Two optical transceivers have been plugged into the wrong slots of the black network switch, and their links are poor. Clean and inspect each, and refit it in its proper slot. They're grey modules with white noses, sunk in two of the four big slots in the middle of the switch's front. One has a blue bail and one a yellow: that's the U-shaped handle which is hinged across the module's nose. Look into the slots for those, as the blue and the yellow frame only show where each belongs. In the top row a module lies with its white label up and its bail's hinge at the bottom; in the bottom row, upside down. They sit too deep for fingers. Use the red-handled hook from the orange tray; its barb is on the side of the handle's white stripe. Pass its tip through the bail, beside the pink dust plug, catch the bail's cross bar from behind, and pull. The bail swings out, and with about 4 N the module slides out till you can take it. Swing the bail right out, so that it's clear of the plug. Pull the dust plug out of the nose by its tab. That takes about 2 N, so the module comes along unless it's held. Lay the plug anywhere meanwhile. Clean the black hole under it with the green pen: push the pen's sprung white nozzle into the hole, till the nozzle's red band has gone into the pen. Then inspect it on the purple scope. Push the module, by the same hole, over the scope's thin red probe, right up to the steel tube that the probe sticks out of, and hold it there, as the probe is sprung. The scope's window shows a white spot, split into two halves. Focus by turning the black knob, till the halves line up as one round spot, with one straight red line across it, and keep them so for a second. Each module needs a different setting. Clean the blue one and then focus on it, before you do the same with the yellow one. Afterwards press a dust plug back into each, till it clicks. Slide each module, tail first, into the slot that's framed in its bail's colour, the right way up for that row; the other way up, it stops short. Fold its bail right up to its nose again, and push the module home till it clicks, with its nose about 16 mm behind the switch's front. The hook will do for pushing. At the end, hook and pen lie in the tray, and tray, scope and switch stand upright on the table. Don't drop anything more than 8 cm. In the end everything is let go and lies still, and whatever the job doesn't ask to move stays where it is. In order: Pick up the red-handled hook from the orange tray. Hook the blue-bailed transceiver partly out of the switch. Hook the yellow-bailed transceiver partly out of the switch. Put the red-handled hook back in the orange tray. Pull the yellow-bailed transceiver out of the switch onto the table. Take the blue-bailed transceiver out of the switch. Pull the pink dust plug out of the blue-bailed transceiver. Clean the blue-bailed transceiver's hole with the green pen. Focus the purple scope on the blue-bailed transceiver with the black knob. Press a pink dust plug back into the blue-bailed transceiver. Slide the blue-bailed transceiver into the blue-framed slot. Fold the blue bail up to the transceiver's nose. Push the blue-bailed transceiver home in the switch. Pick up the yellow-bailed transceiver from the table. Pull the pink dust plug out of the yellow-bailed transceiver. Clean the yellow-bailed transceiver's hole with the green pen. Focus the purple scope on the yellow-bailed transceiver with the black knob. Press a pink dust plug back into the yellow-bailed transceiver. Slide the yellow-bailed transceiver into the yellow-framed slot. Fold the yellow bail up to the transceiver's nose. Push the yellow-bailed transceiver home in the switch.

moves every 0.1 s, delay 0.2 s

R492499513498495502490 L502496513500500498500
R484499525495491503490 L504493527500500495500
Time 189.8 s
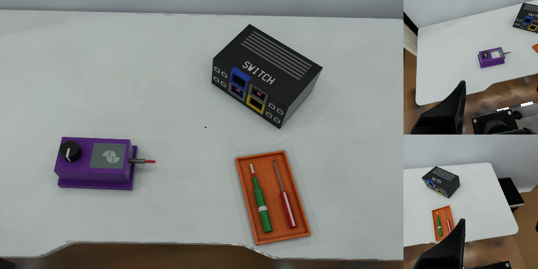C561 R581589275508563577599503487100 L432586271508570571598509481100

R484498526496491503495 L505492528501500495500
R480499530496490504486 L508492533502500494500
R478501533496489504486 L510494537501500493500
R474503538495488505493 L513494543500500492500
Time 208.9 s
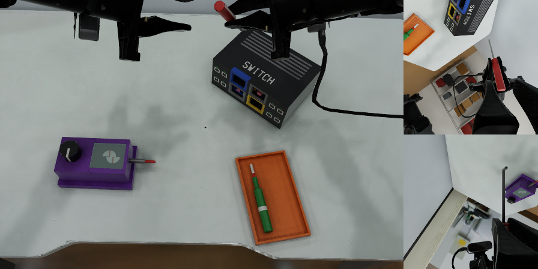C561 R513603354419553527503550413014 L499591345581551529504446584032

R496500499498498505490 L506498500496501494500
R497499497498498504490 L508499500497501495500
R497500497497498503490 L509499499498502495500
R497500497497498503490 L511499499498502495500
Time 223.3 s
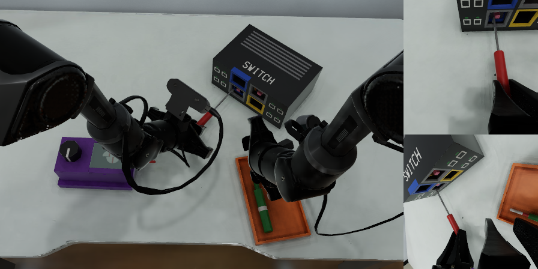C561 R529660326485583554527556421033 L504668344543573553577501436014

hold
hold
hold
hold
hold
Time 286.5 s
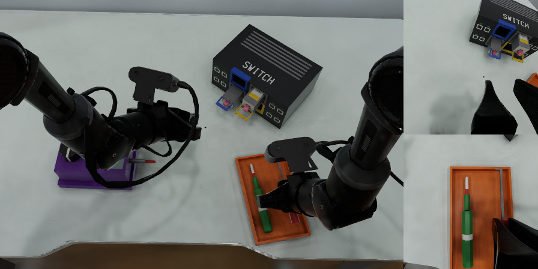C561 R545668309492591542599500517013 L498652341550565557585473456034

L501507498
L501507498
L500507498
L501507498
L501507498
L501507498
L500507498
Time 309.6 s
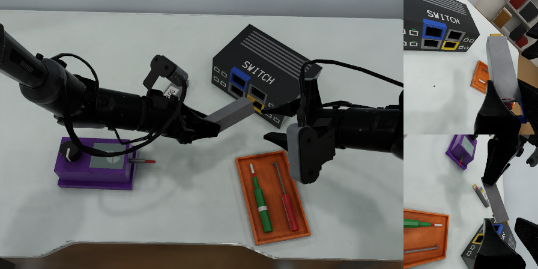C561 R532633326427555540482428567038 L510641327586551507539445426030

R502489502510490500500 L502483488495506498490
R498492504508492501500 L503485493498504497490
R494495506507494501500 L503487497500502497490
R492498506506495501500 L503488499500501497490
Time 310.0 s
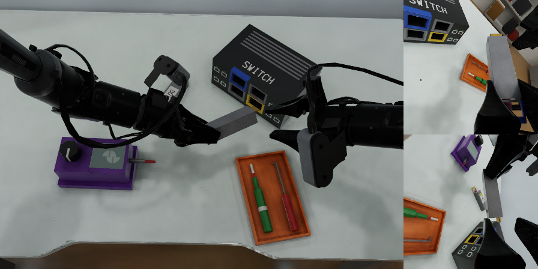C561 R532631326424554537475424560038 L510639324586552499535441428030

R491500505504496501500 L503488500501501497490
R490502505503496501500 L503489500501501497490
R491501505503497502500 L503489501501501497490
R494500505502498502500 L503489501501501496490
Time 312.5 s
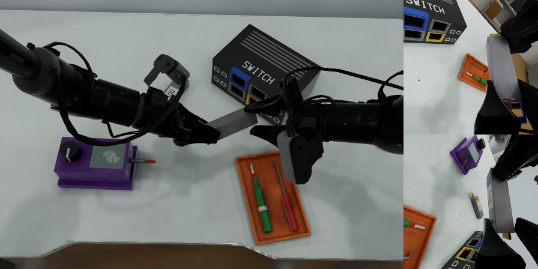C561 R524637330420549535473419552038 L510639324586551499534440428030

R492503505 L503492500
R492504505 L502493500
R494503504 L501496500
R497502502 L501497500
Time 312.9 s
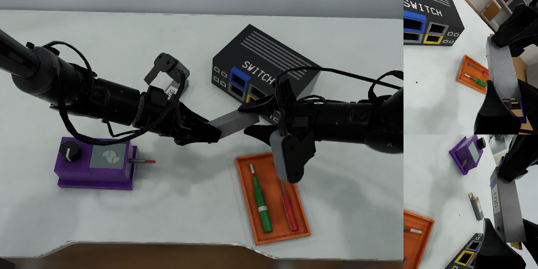C561 R522638331420549535473419552038 L510637324587549498533440427030

L501498500
L501498500
hold
hold
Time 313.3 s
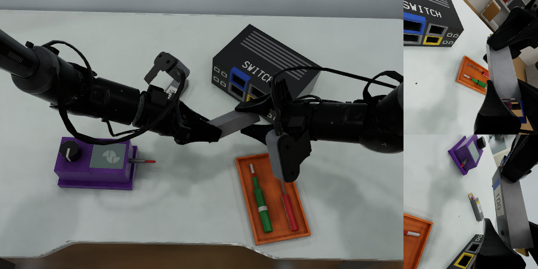C561 R521638332420549535473419551038 L510637324587549498533440427030

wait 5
R500500500500500500462
R500500500500500500462
R502504498499500499476 L501498501
R502504498499500499476
R502503498499500499476
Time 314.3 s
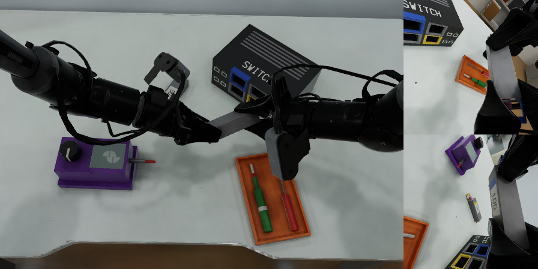C561 R521637332419547536474418551024 L510637324587550498533440427031

R502503498
R502504498
R502503498 L500499501500500500525
R502503498 L500499501500500500525
R502503498 L501499501500500500522
R501501499 L499504500
L498507499
L498508499
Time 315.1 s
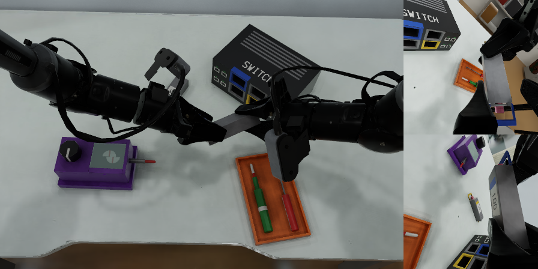C561 R521638332420548535473418551024 L511634324588547498531440426054

L497508499
L486502498
L475496498
L465493497499499503500
L460494496498500503500
R504501498494502501490 L471500495498500504500
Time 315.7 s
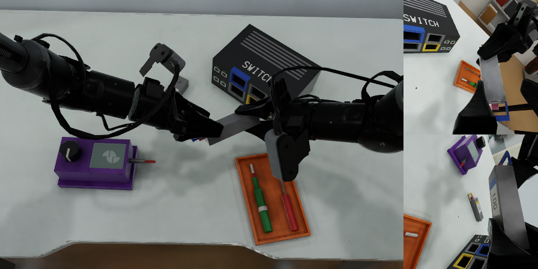C561 R521638332420548535473418551024 L507630325589546499531440426054

R507502496489505503490 L483506494498501504500
R510502494483507504490 L494509494503502503500
R512502493480509505490 L498511494508503502500
R512502493479510505490 L500511496515505502495
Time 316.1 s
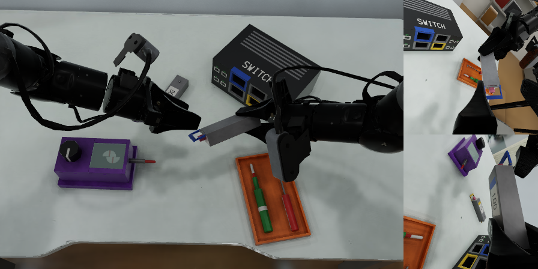C561 R523640330420550533478425562024 L501628325588547500531442425054

R512501493479510505490 L502510497520505502495
R512501493479510505490 L502510498522505503493
R512501493479511505490 L501511498523505504495
R512501492479511504490 L500512499523505505494
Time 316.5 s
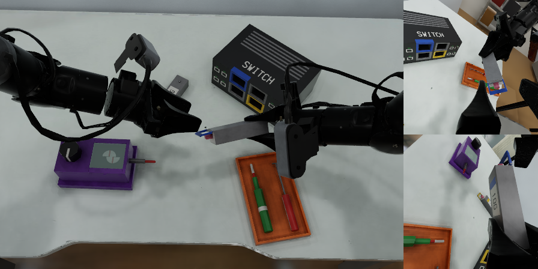C561 R526641328421553530489439578024 L502627325589545505526457414048

R512500492479511504490 L499513499523504506500
R512500493479511504490 L498514499523504507494
R511501493479511503490 L497516499523504509495
R509501493479511503490 L496517499523504510494
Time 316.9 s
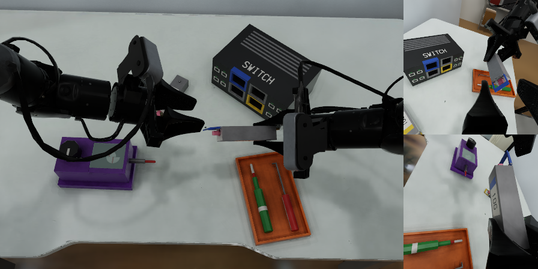C561 R529642325422556527502459591024 L504627326590542512521482404041

R507501493479512503490 L495517499522504510500
R503501493479512503490 L494518499522504511494
R500501493480511502490 L493518498522504512495
R496501494480511502490 L493519497521504513494
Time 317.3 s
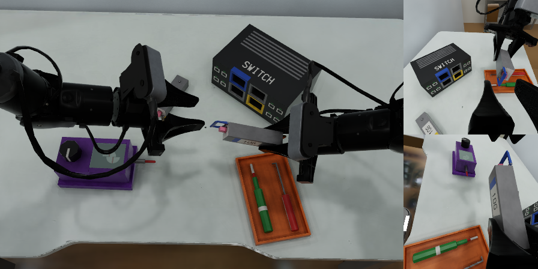C561 R531643322423559523516482597024 L504628327588542520517510402035

R494501494480511502490 L492519497521504514500
R490501495480512501490 L491520497520504514494
R487500496480512501490 L491520496520504515495
R484500498481512501490 L490521496519504516500
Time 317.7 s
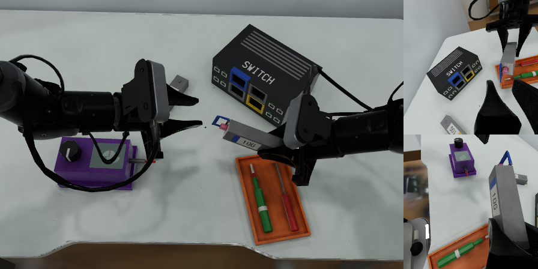C561 R530645320424563519530507595024 L503629328586544528511536408028

R482499500482512501490 L490521495518504517500
R481499500482513501490 L489521495518505517500
R481500500482513500490 L488522494518505517500
R481500500482513500490 L487522493517506518500
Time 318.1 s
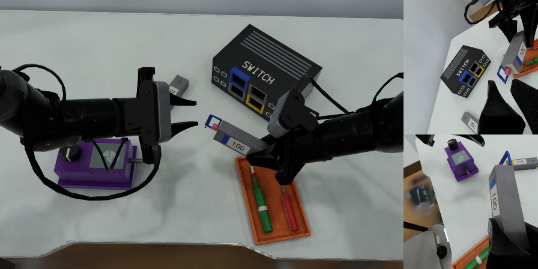C561 R524646317427567514544531584024 L501632329581546537500562421026

R481500500482514500490 L487522492516506519500
R480499499482514500490 L487523492515506520500
R480500498482514500490 L486523491515506520500
R481500498484514499490 L485523491515506520500
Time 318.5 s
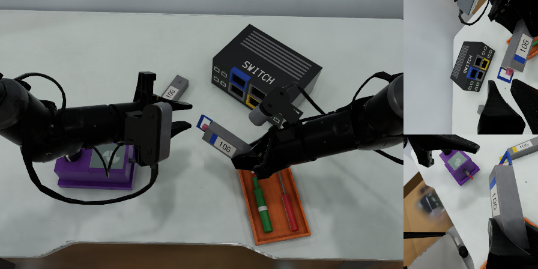C561 R519647315429569510555546570024 L499634329577548542488575436026

R484500499487512499490 L485522490513506520500
R489499501492508499490 L488520490508505516500
R493498505497505500490 L493520492503504512500
R496497506 L496520494500503509500
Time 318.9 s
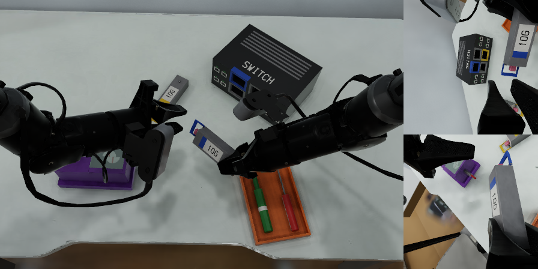C561 R514648313431572507564556553024 L496636329571551548472583452026

R497497506 L498522494499503508500
R497497506 L499524495498502508500
R498497506 L500525495498502508500
R498497506 L499523495498502508500
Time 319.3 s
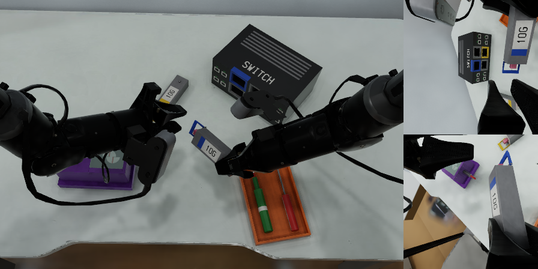C561 R514648313431572507565557551024 L496637330570552549468584457026

R498497506 L498522494497502507500
R498497506 L496520492496501506500
R498497506 L496520491495501505500
R498497506 L496519491495501505500
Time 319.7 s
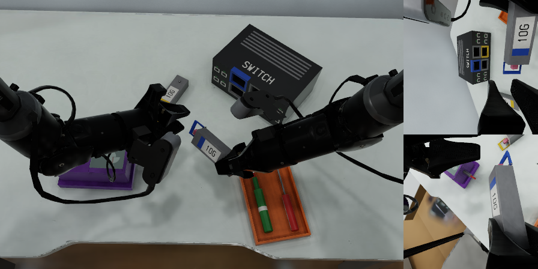C561 R514648313431572507565557551024 L497638331569552550466585459026

R498497506 L496519491495501505500
R498497505 L496518491495501505500
R498498504 L496518491495501505500
R499498502 L496518491495501505500
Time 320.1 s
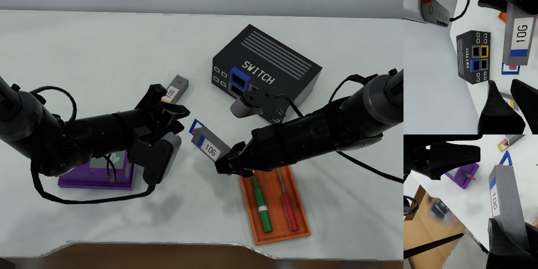C561 R514648314431572508565556551024 L497638331569552550466585459026

R499499501 L496518491495502505500
L496518491495502505500
L495518491495501505500
L495518491495501505500
L495518491495502505500
R500500500 L500500500500500500500
hold
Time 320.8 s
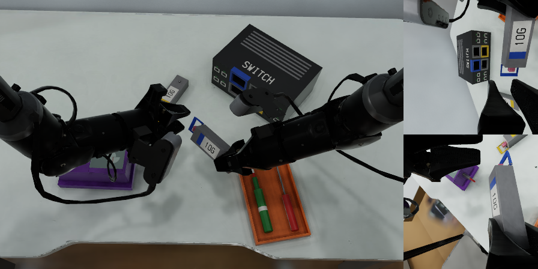C561 R513647314431572509565556551024 L497638331569552551466585459026

L500502499
L499505497
L498508496498501502500
L498508496498501502500
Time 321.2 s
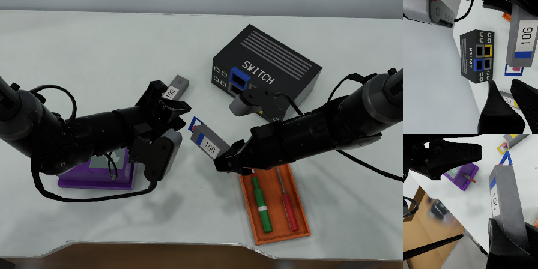C561 R513647315431572509565556552024 L498637332569550552468586461026

L498509496498501502500
L498509495497501503500
L498510495497501503500
L497510495497501503500
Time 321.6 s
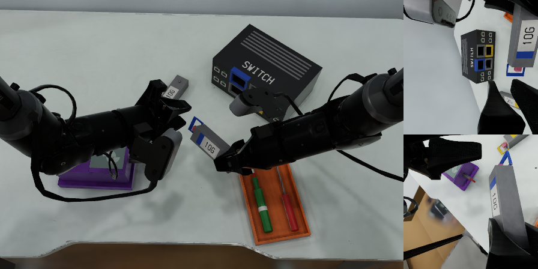C561 R513647315431572509565556552024 L498636332570549552468586461026

L497510495497501503500
L497510495497501503500
L497510495497501503500
L494516491495501505500
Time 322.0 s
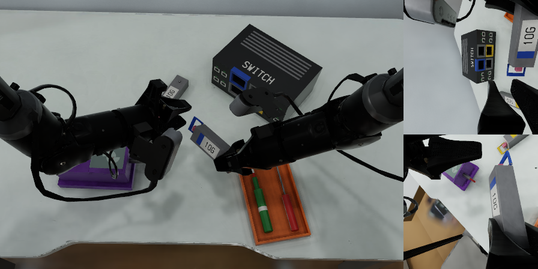C561 R513647315431572509565556552024 L498636332570549552468586461026

L491520488494502506500
L491518489494501506500
L491519487494501506500
L490520487493501506500
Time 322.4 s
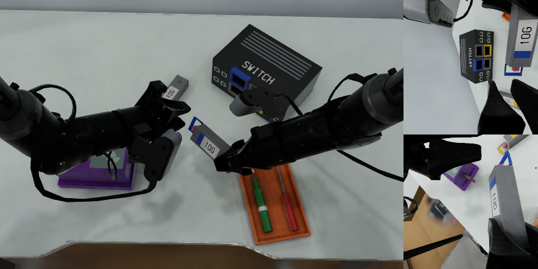C561 R513647315431572509565556552024 L497638331569552551466585460026

L491519487493501505500
L491518488494501505500
L494519489494501504500
L496520490494501504500
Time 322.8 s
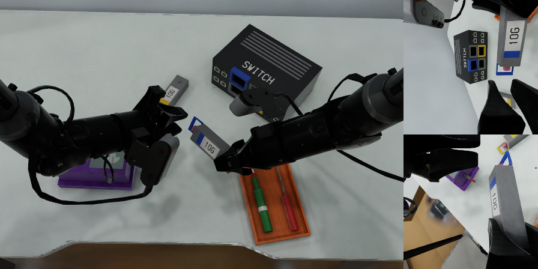C561 R513647315431572509565556552024 L496639330568555549463583458026

L497522491494501505500
L498519492495501504500
L498515493496501504500
L499512493496501503500
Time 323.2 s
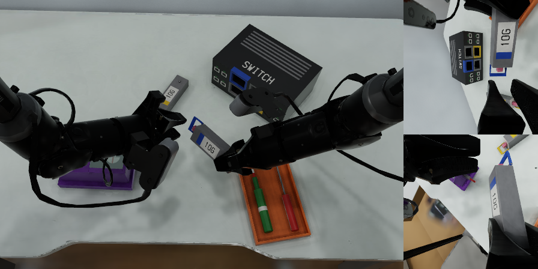C561 R513647315431572509565556552024 L495642329567557547462581456026

L499512493496501503500
L499511494497501502500
L499510494497501502500
L499510494497501502500
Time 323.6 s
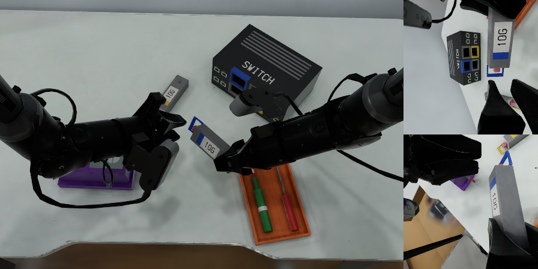C561 R513647315431572509565556552024 L495643329567558547461581456026

L499510494497501502500
L500510494497501502500
L499510494497501502500
L499508495497501502500
L499507495498501502500
L499507495
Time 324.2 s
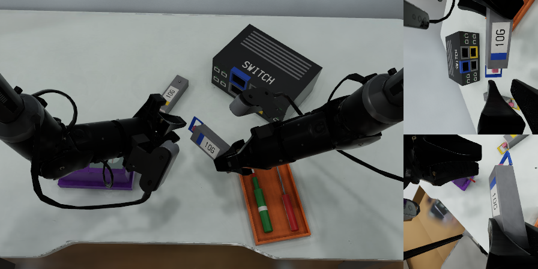C561 R513647315431572509565556552024 L495644329566559547461580455026

L499507496
L500507495
L500507495
L499507495
L499507496
L499507496
L499507496
L499507496
L504509500498500500500
L508510504
L508508505499500498500
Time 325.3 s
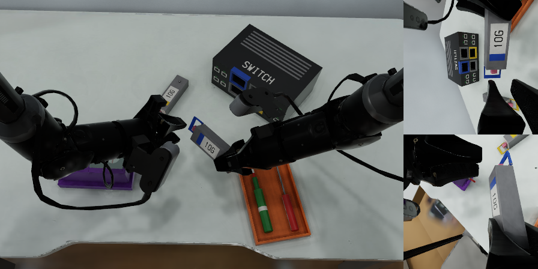C561 R513647315431572509565556552024 L496645328566559546460580455026

L507507505
L506507504
L507506505
L506503504
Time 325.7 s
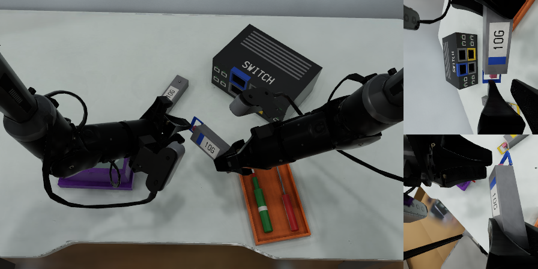C561 R513647315431572509565556552024 L498648330567559545460580454026

L505503504
L505503504
L506504504
L505504503
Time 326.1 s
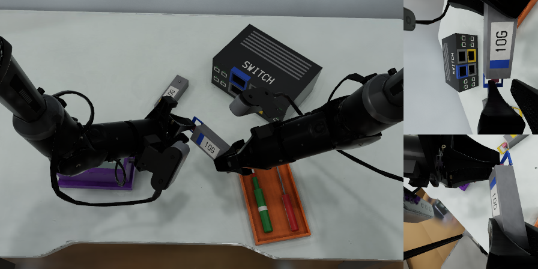C561 R514647315431572509565556552024 L500649331568559545460580455026

R499499499 L503503502
R498498498 L502502501
R497498498 L501502500
R497498498 L501502500
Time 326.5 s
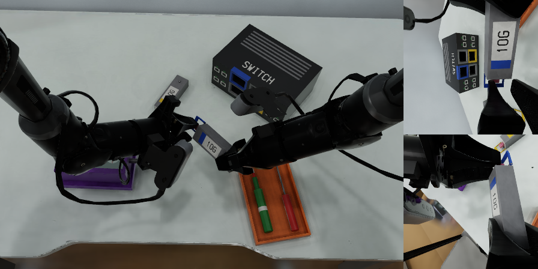C561 R514648315432573510566555551024 L501649332568558545461580455026

R497498498
R497498498 L501502500
R497498498
R498498498
R498498498
R498499498
R498499499
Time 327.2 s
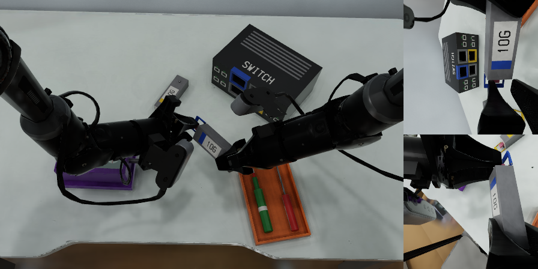C561 R514648315432573510566555551024 L501650332567558545461580454026

R498498499
R498498498
R498498499
R498498499
R498498499
R498498499
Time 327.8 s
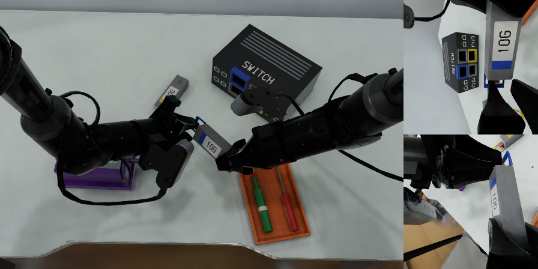C561 R514648315432573510566555551024 L501650332567558545462580454026

R498498499
R498498499
R498498499
R498498499
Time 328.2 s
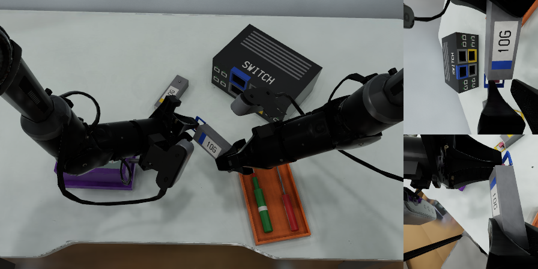C561 R514648315432573510566555551024 L501650332567558545462580454026

R498498499
R498499499
R498499499
R498499499
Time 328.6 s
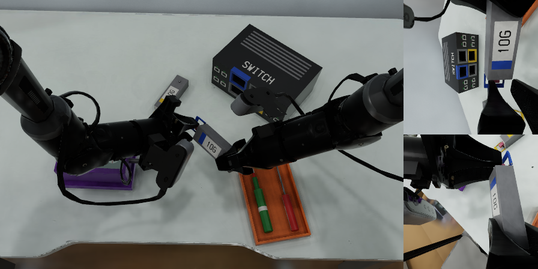C561 R514648315432573510566555551024 L501650332567558545462580454026

R502501501
R503502502
R503502502
R503502502
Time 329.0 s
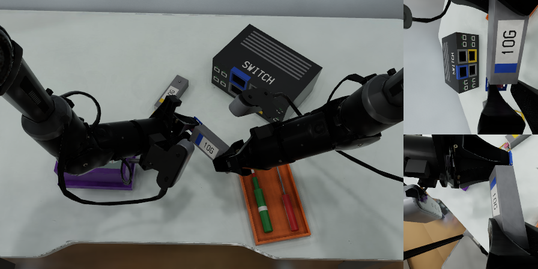C561 R513647314430571508564556552024 L501650332567558545462580454026

R503502502
R503502502
R503502502
R502502502
R502502502
R502502502
R502502502
R502502501
R502502501
R502501502
R502501501
R502501501
R502501502
R502501502
R502501502
R502501502
R502501502
R502501502
R502501502
R502501502
R502501502
R501501501
hold
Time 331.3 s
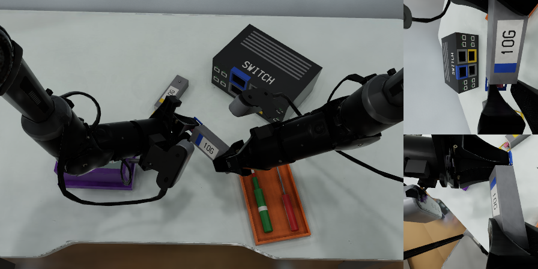C561 R513647314430571508564557552024 L501650332567558545462580454026

R501501501
R502501501
R502501501
R502501501
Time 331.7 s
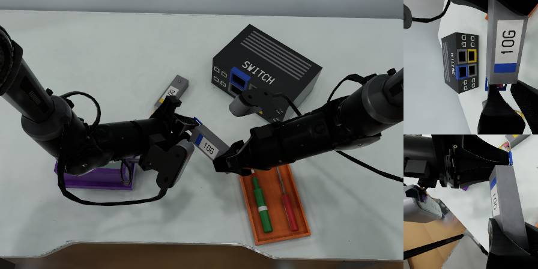C561 R513647314430571508564557552024 L501650332567558545462580454026

R501501501
R501501501
R501501501
R502501501
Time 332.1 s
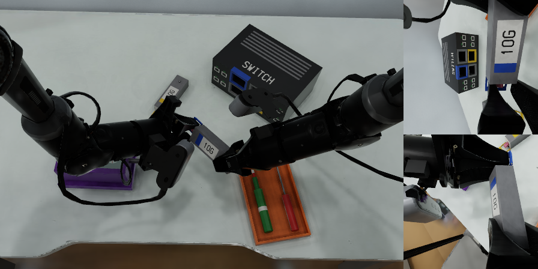C561 R513647314430571508564557552024 L501650332567558545462580454026

R502501501
R501501501
hold
hold
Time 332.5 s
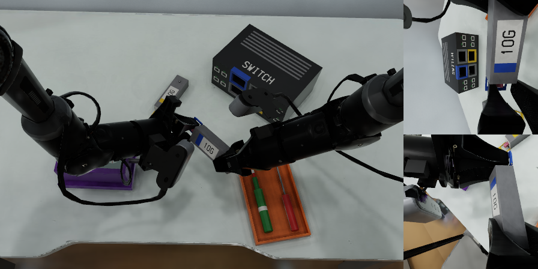C561 R513647314430571508564556552024 L501650332567558545462580454026

hold
L500499501500500500475
L500499501500500500475
L500501500500500500487
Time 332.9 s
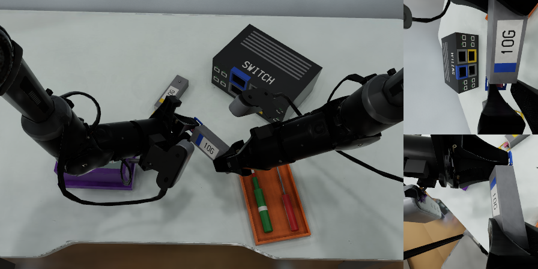C561 R513648314431572508565556552024 L501650332568558546462580454014

L499501500500500500491
L499501500500500501491
L500501500500500501491
L495501503
L492502507
L488502510
L487502512
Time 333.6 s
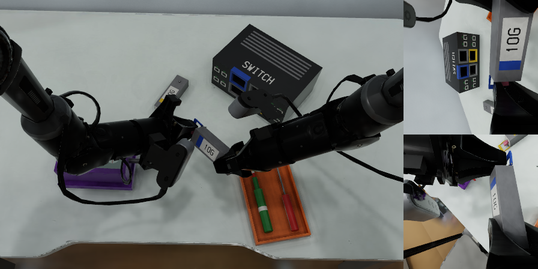C561 R513648314431572508565556552024 L501650332568558545462580455011

L481499511
L479494510
R505495514501505500490 L479499514497494502491
R510491527503509500490 L479505518494490504491
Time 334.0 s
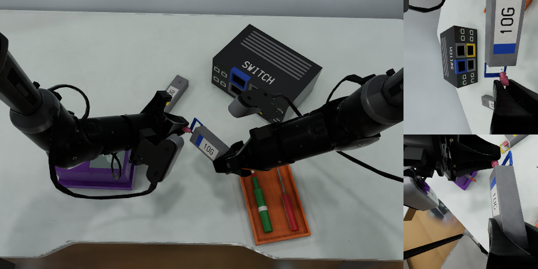C561 R513648314431572508565556552024 L495650335567559545461580454011

R509492524503508500490 L485506515495491504491
R512491528503510499490 L485506518495489504491
R515491531503512498490 L483507520494486505491
R517490534503513498490 L482507521493485505491
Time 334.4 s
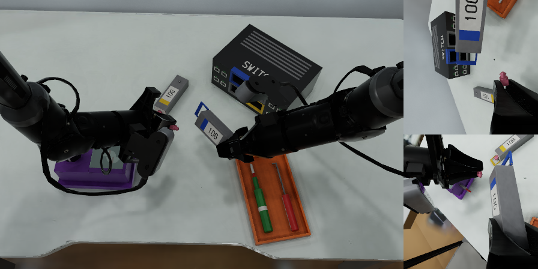C561 R515644321431570516568556548024 L490653337560566545460574446010

R520488536504514498490 L480508520492484505491
R521487536504514498490 L480507519492484505491
R521487533503513498490 L481506517492485504491
R522486534503513499490 L481506516492485504491
